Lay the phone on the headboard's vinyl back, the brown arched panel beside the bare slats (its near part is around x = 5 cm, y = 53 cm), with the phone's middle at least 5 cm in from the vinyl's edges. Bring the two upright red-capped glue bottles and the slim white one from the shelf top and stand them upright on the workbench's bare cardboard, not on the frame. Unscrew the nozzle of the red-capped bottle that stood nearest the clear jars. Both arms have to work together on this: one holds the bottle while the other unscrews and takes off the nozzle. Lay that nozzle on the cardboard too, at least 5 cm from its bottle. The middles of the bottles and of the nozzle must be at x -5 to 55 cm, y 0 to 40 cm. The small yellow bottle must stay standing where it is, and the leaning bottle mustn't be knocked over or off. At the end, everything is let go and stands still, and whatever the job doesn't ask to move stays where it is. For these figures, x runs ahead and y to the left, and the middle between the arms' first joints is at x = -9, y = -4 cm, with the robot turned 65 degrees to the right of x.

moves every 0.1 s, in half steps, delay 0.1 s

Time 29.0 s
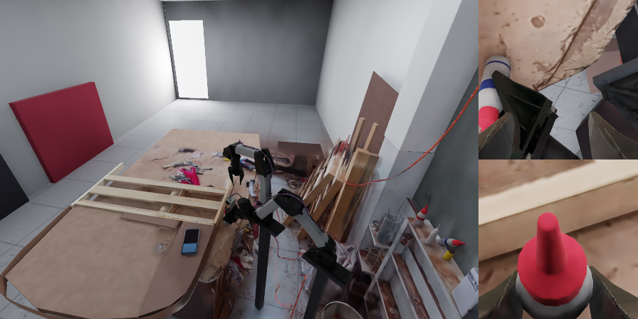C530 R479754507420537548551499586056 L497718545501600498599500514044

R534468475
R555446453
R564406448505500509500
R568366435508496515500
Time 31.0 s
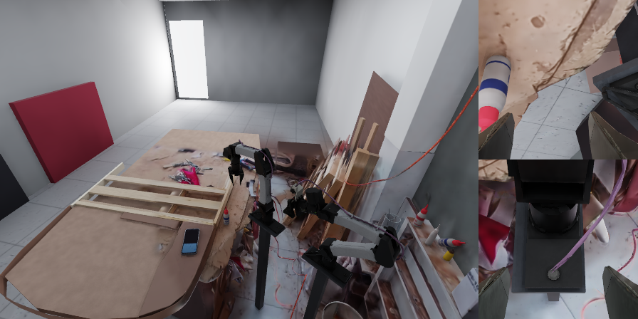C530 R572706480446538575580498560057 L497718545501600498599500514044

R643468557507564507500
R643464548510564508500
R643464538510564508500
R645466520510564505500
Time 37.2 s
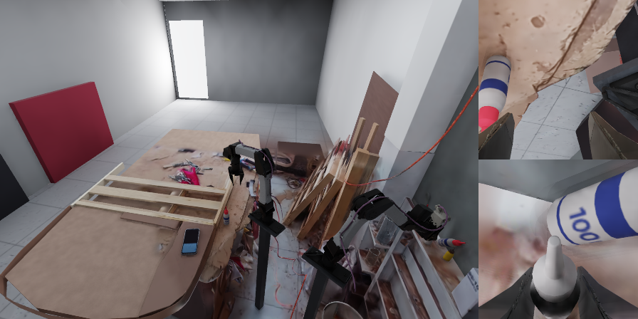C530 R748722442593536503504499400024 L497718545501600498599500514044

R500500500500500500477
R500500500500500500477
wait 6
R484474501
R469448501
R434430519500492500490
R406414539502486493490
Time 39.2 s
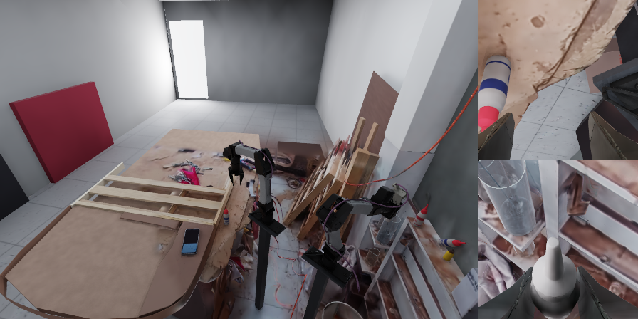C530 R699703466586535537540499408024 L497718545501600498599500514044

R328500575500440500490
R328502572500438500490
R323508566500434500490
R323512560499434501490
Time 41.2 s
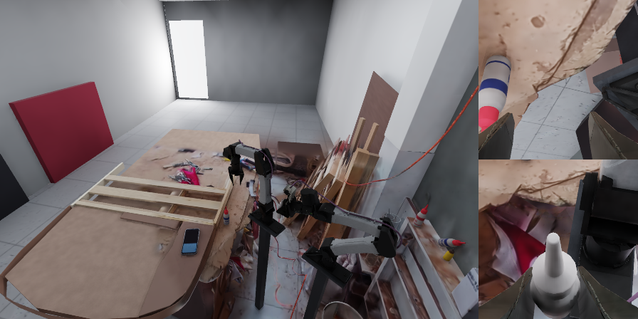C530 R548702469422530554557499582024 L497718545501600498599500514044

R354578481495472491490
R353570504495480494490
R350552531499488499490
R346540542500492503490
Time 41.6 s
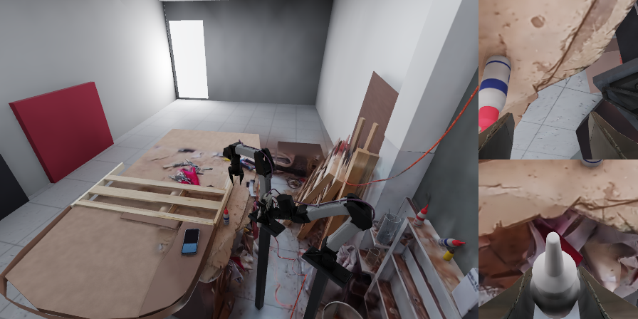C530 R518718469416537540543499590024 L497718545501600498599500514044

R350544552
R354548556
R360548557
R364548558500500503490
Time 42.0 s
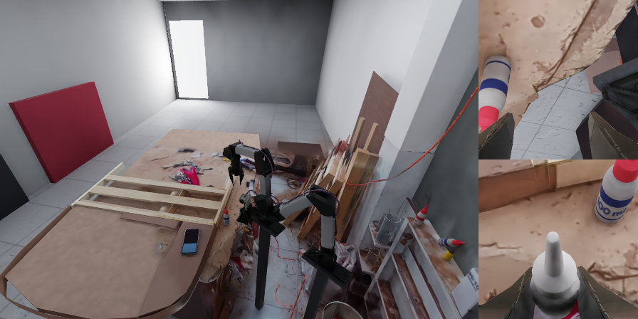C530 R492729480416537539542499591024 L497718545501600498599500514044

R392556544
R419566533
R454570515
R473568506
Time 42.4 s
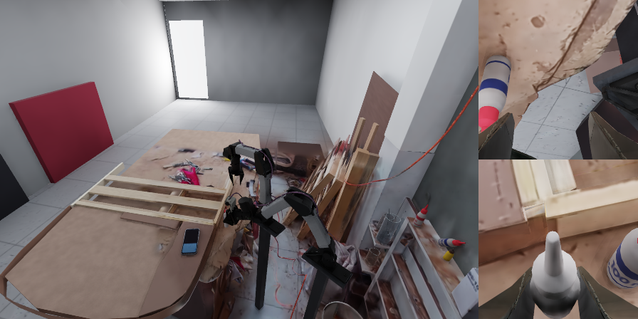C530 R477741488415536539542499591024 L497718545501600498599500514044

R486554499
R490544495
R492532494
R495526494
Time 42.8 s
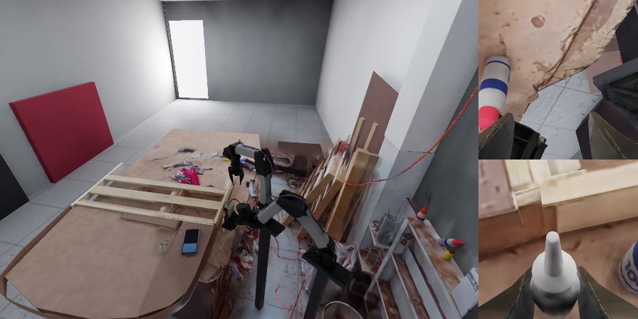C530 R476749488415536539542499591024 L497718545501600498599500514044

R495516494
R496506493
R496506493
R498506491
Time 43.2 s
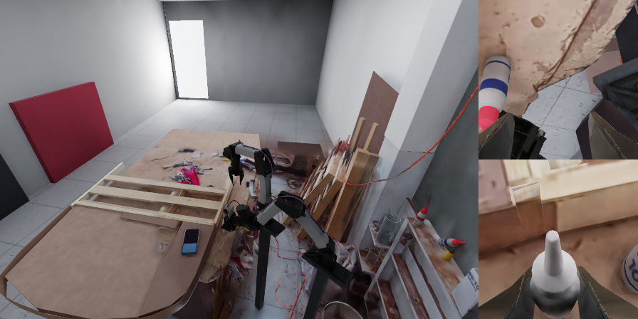C530 R475751488415535539542499591024 L497718545501600498599500514044

R498506491
R498506491
R499506496
R500506497
R501506499
R501506499
R501506499
R501506499
R501506499
R501506499
R501506499
R501506499
R501504499
R501504499500500500522
R500502500500500500522
R522492491499500499519
R539468484
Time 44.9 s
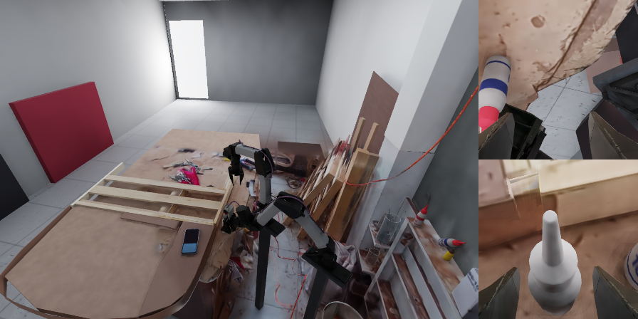C530 R476754488416537539542500591045 L497718545501600498599500514044

R567444469
R575406467505500509500
R584366459509500516505
R597356450509498516505
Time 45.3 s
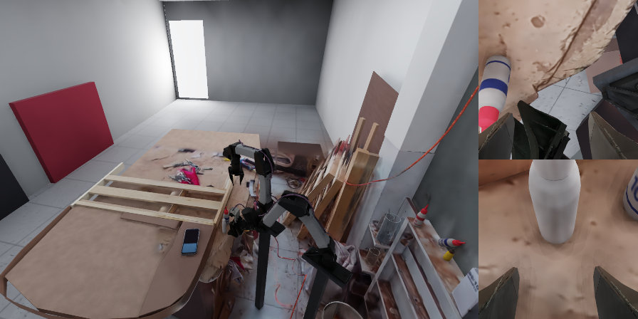C530 R489752482417541538542500591047 L497718545501600498599500514044

R609358442506498513508
R614362438508496512506
R618370437507496510509
R619376438508498512506
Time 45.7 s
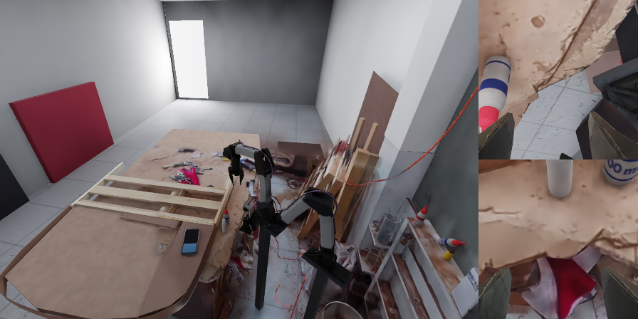C530 R506735473416539538541500591056 L497718545501600498599500514044

R626382448508502512507
R631388457508508512505
R640400482509518513505
R647410505511528515500
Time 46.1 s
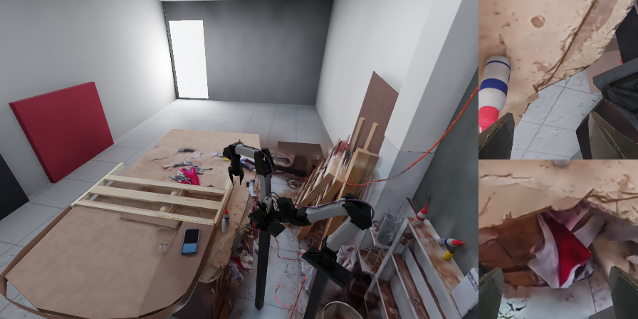C530 R527718463415536539542500591065 L497718545501600498599500514044

R654434539511542515500
R655450564512552513500
R656468574509560510500
R656476574510562508500
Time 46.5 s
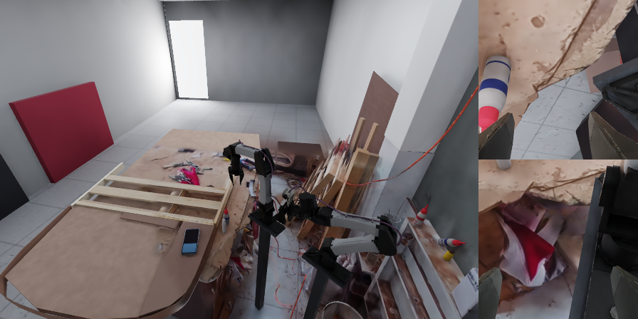C530 R556705471426527562564500577067 L497718545501600498599500514044

R658484573511564506500
R657488569511566506500
R657492560511566503500
R654496554510564502500
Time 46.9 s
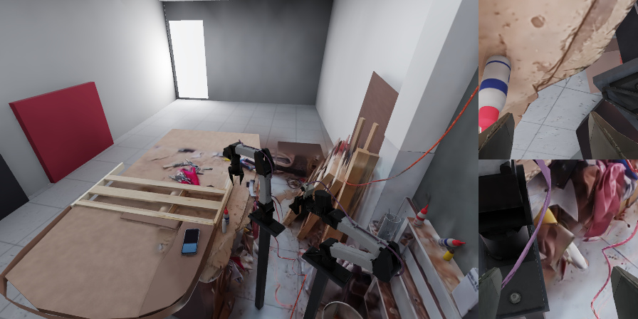C530 R580701484454522586588500548067 L497718545501600498599500514044

R657498539508564500500
R657498528510566499500
R657494509511566498500
R662496497512568495500
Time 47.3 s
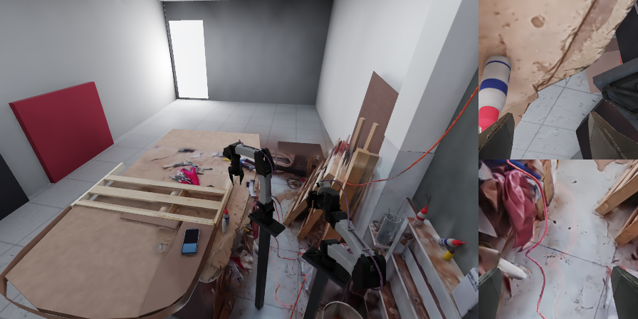C530 R610701493497519598600500503067 L497718545501600498599500514044

R667498481512570495500
R666500472510568493500
R665504464507566493500
R663508463505564493500
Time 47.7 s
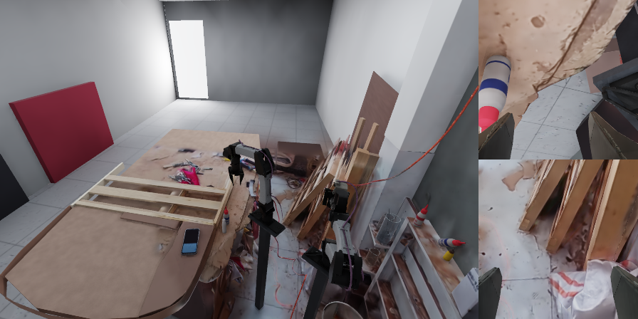C530 R636699491534512593594500466067 L497718545501600498599500514044

R660516463503560494500
R659520461500558494500
R658522460500554494500
R655522457500552494500
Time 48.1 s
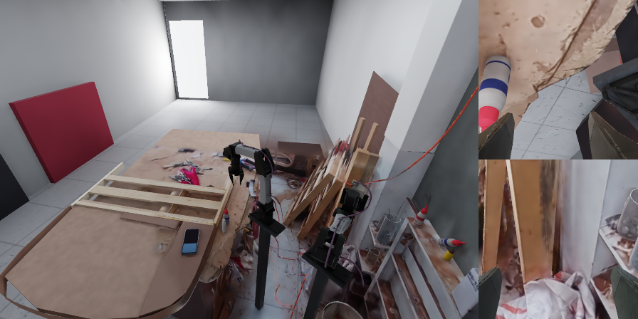C530 R665699487565507576576501435067 L497718545501600498599500514044

R657518453500550494500
R658510451500548494500
R661494454502544490500
R662480456505542488500
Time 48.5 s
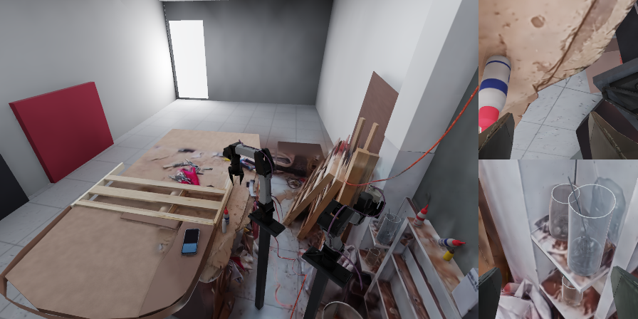C530 R692707482582509556556500417067 L497718545501600498599500514044

R659482456503540489500
R655484454503538489500
R639480457502532487500
R622478459502528487500
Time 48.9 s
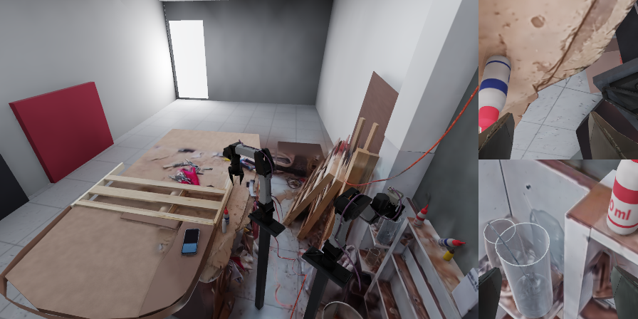C530 R720709478592507539539500408067 L497718545501600498599500514044

R598474465501524489500
R584472467502520490500
R551468473502514490500
R527468476500510492500
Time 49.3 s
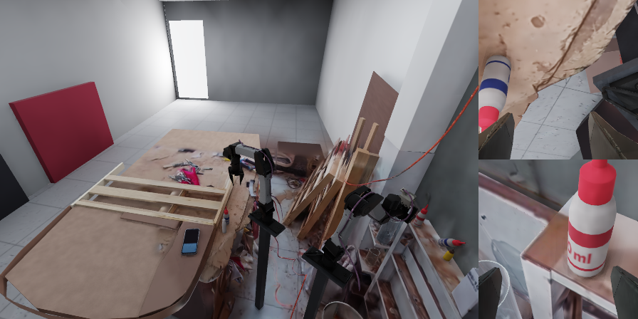C530 R736711475595505529529500404067 L497718545501600498599500514044

R509466483500506492500
R508464485500506492500
R507466483500506492500
R507468483500506492500
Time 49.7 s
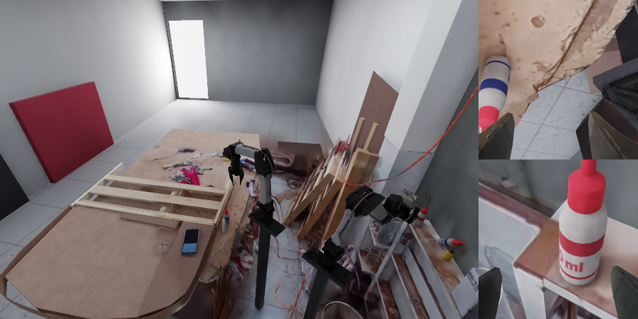C530 R737711474596505528528500404067 L497718545501600498599500514044

R505470488500504492500
R502474490500502494500
R500478494
R497480497
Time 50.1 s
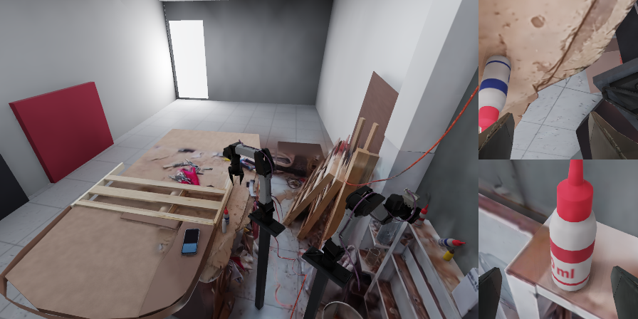C530 R738709472597503526526500403067 L497718545501600498599500514044

R499482499
R499488501
R499498501
hold
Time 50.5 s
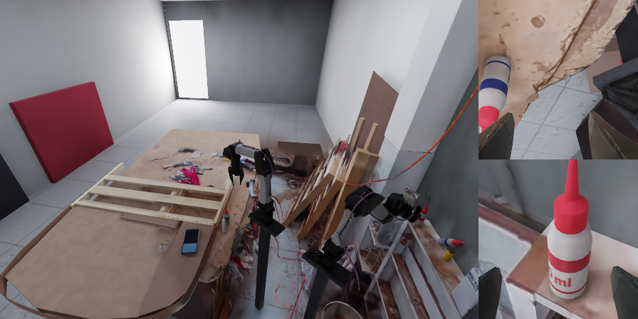C530 R738707472597501526526500403067 L497718545501600498599500514044

R499504501
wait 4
R516520499
R531538496
R550558498
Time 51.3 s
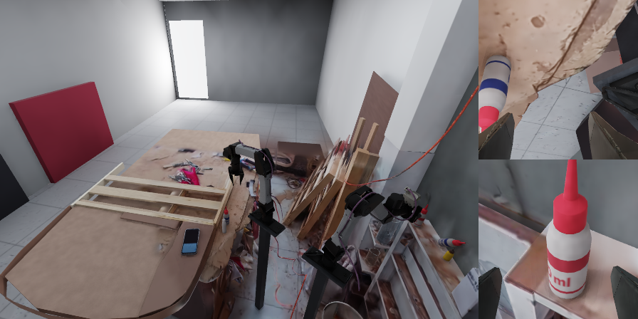C530 R740706472597499525525500403067 L497718545501600498599500514044

R558588501
R553590511497496506500
R547580514497496506500
R539564516
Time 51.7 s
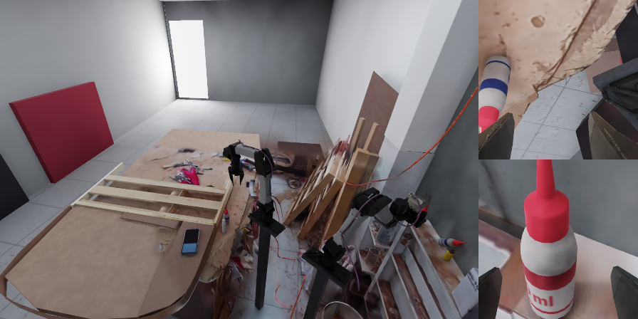C530 R748715471597500523523500403067 L497718545501600498599500514044

R536556516
R529552514
R526552511
R515544508
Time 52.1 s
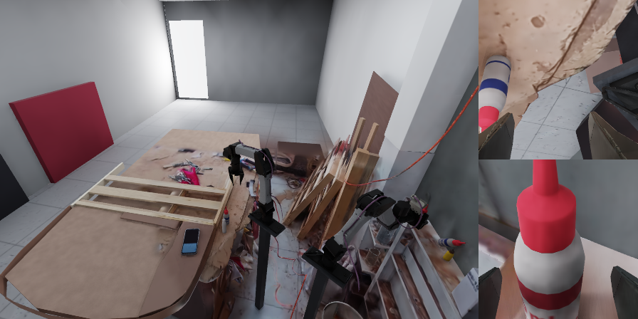C530 R754720473597500523523499403067 L497718545501600498599500514044

R508536506
R505530506
R504530507
R503530506
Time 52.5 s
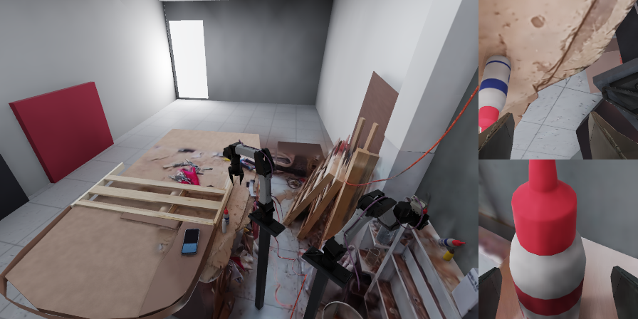C530 R755721473597500524524499403067 L497718545501600498599500514044

R501530504
R500518503
R500506500
hold
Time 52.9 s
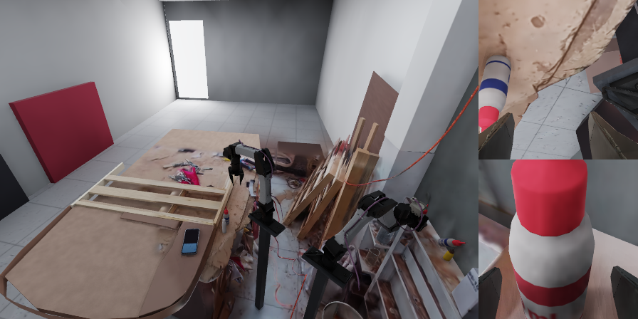C530 R755725474597502525525499403067 L497718545501600498599500514044

hold
hold
hold
R500500500501500499460
R500500500500500500460
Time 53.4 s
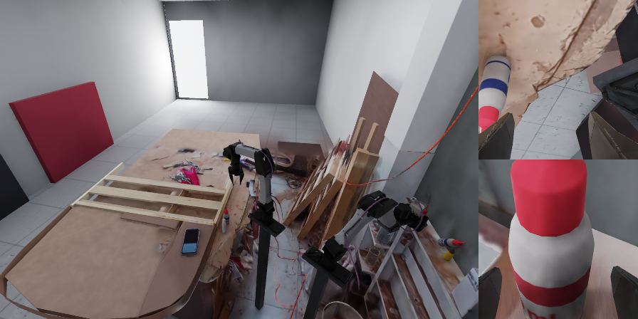C530 R755725474597502525525499403058 L497718545501600498599500514044

R500504500500500500460
R500506500500500503464
R500506500500500503464
R499504501500500500464
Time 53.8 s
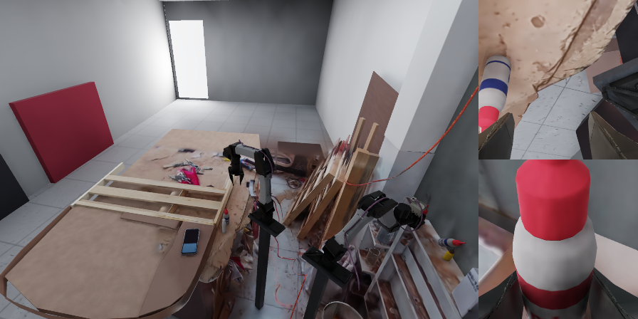C530 R755724474597501525525499403037 L497718545501600498599500514044

R499504501
R500506500
R500506500
R499504501
R500504500
R500504500
R500504500
R499504501
R500504500
R500504500
R499504501
R499504501
R499504499
R499504499
R499504499
R483478496
R469452493
R431432498500496503490
R396412505501490499490
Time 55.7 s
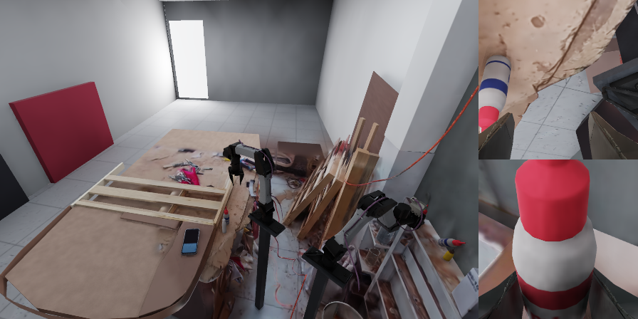C530 R753724473597504525525499403037 L497718545501600498599500514044

R362398517503484492490
R340388534506476486490
R326390544508470485490
R321400541508468488490
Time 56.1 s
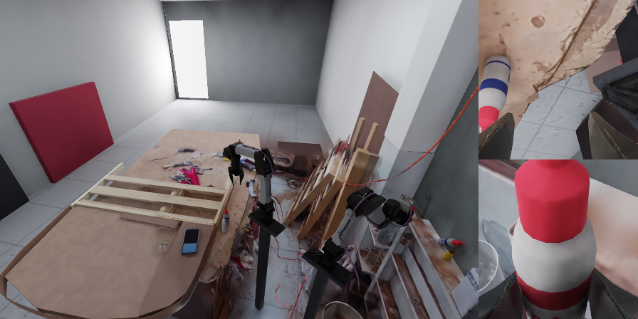C530 R731717474594508532533499405037 L497718545501600498599500514044

R318414538506464489490
R317422536508462488490
R317430536509456486490
R316440535509452489490
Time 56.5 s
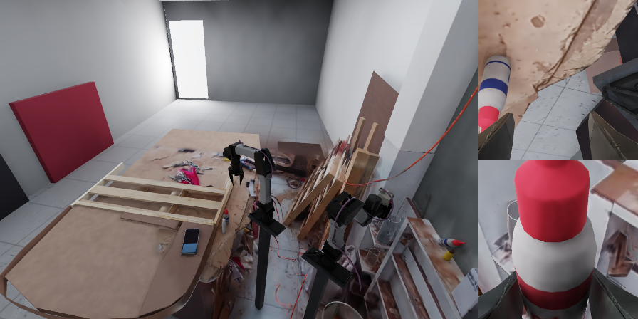C530 R700709479586508550550499413037 L497718545501600498599500514044

R316450532509448489490
R313454532512444489490
R313460532512440489490
R313466532512438492490
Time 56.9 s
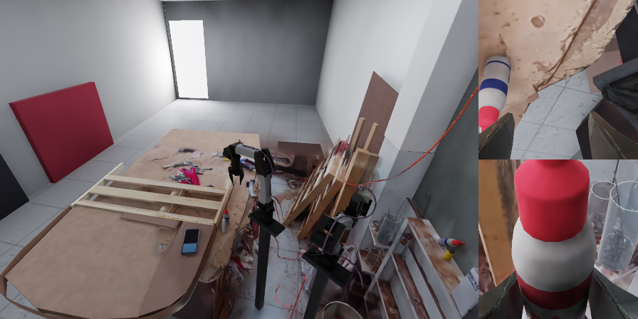C530 R669705485568507573573499431037 L497718545501600498599500514044

R314470530510434493490
R316472526512432495490
R318480522510428496490
R321482516511426498490
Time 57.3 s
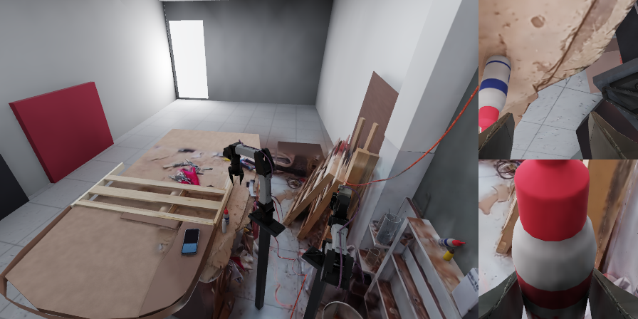C530 R632702491528504596596499472037 L497718545501600498599500514044

R320488501510426499490
R321492487508424500490
R325494464508424500490
R330494449507424502490
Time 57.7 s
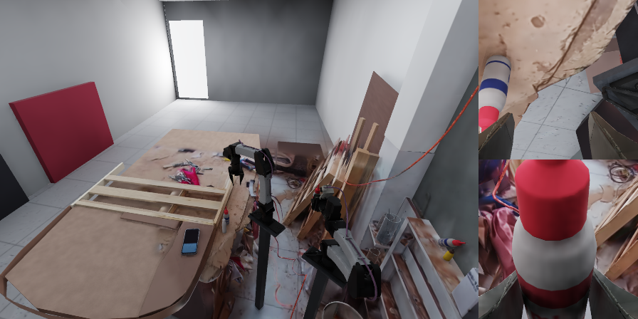C530 R601702491482504598598499518037 L497718545501600498599500514044

R332496431508424503490
R337498421507426505490
R344502411507430505490
R352504410505436506490
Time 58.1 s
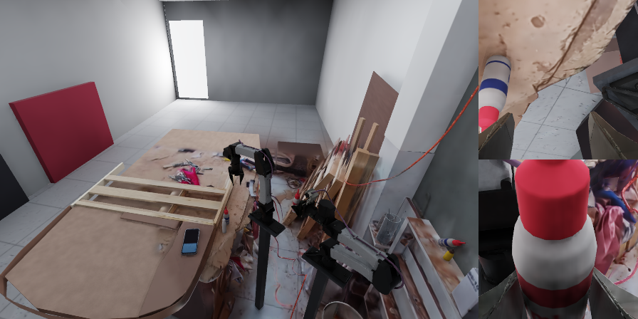C530 R573703480442503581581499558037 L497718545501600498599500514044

R357514408503440503490
R363520405501444501490
R361530415501450501490
R359536425501456501490
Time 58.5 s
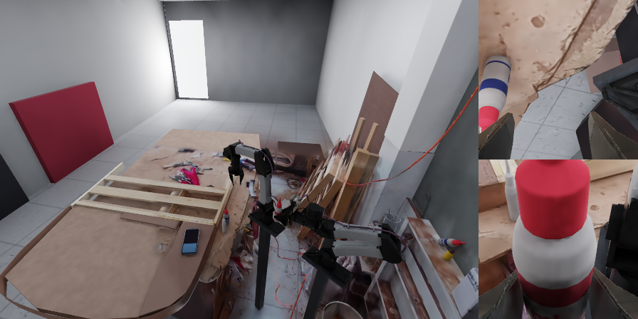C530 R546705463414500552552499586037 L497718545501600498599500514044

R355554453499466499490
R348554475499472499490
R341540503501480504490
R335524517504484510490
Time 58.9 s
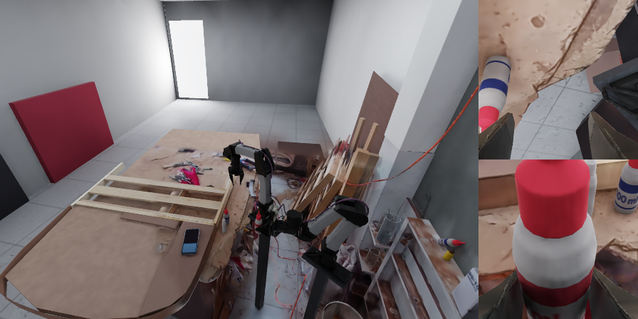C530 R520720457407507535535499594037 L497718545501600498599500514044

R336524530502490511490
R340526537502494511490
R346524542504498513490
R352524542505498514490
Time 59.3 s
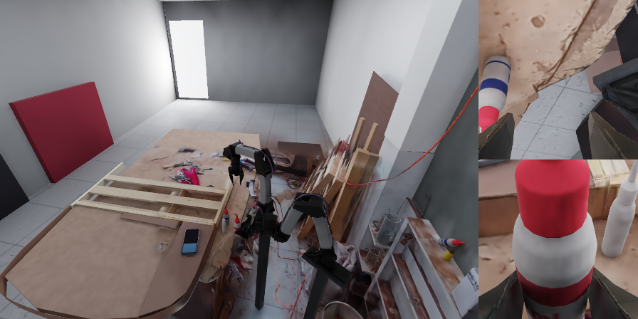C530 R493733464406508532532499595037 L497718545501600498599500514044

R384528532505498514490
R414534524504500513490
R447532513502500511490
R464526508502500511490
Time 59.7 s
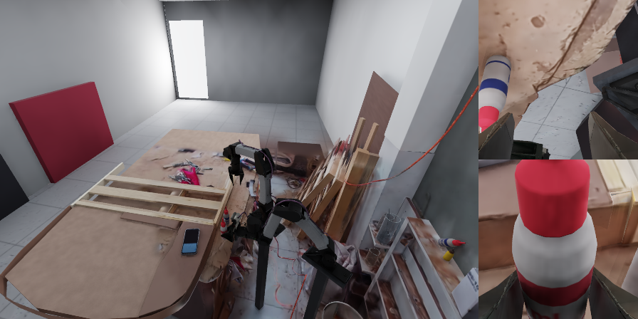C530 R476747470405507532532499595037 L497718545501600498599500514044

R476512503504500513490
R480502502504500513490
R484498501504500510490
R489506499503500506490
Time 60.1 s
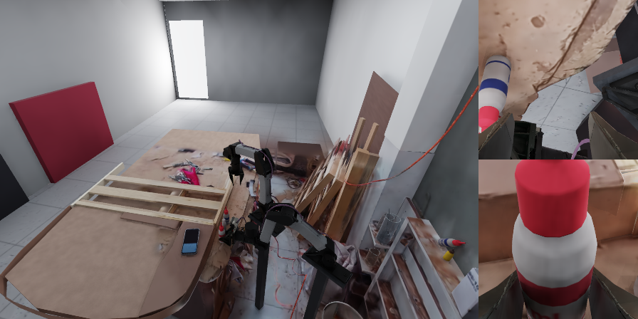C530 R473754471405504532532499595037 L497718545501600498599500514044

R493506498
R494506497
R499506496
R499506496
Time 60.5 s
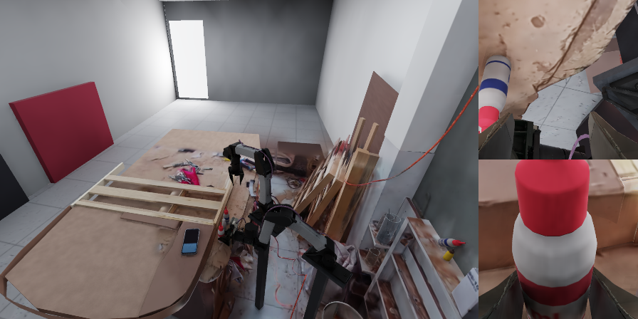C530 R472754471405501532532499595037 L497718545501600498599500514044

R499506496
R499506496
R499504496
R499504496
R499504496
R499504496
R499504496
R499504496
R499504496
R499504496 L484500477500496500500
R500504497 L470500452500492500500
R500504497 L450500418499488499500
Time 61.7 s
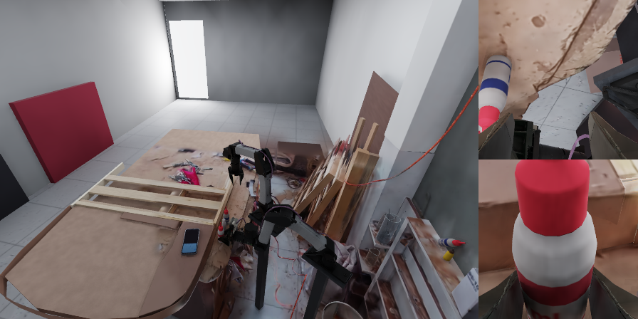C530 R472754471405500532532499595037 L496718544501600498599500515044

R500504497 L440500398500488500500
R500504497 L438500378500488500500
R500504497 L439502367500488500500
R500502497 L443506357500488500500
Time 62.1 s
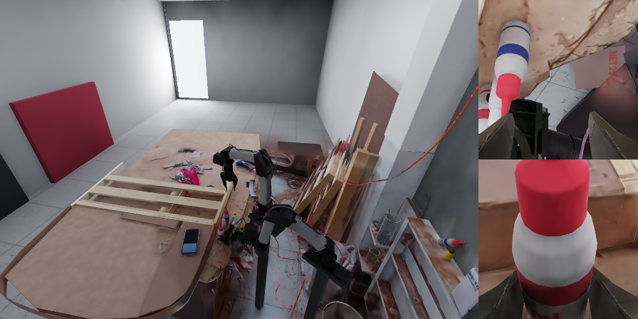C530 R472754471405500532532499595037 L486718527502600498596499527044

L449510354501488501500
L461514352501490501500
L469516350500490500500
L482518360501492499500
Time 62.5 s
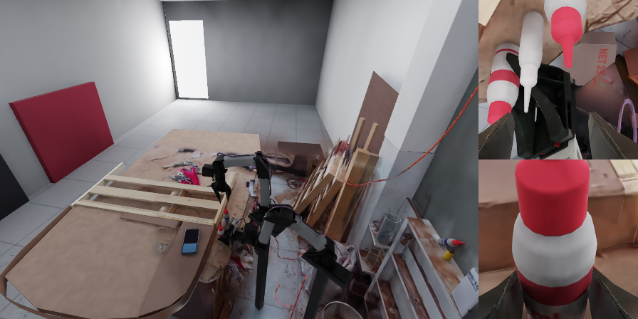C530 R472754471405501532532499595037 L477719502501600499591499541044

L487522372501494499500
L493524393500496497500
L495526411500496494500
L497524428502498496500
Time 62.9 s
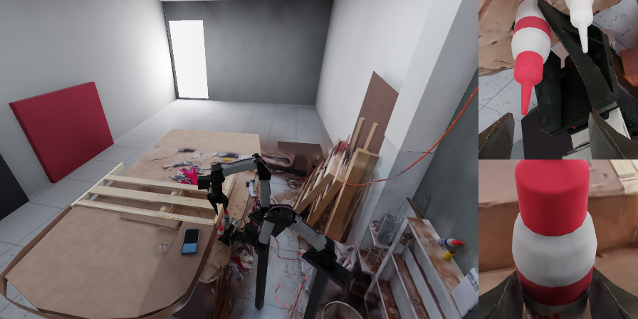C530 R472754471405501532532499595037 L475721481500600499587500548044

L495520437502498496500
L494512460
L491508478
L488502489
